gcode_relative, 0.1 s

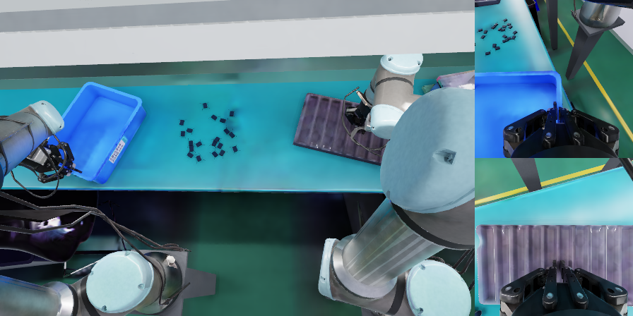R 451 -276 24, 0 0 -100, 27 96 0, 12. L 297 585 51, -6 -34 -94, -93 36 -7, 5. Camera 2 3 867, 38 10 -92, 4 -99 -9

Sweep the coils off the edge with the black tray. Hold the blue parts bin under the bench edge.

T1 G91 G1 X-0.3 Y1.7 Z5.7 A0.0 B0.0 C0.0 S0.1
T2 G91 G1 X-0.6 Y-0.4 Z5.7 A0.0 B0.0 C0.0 S0.3
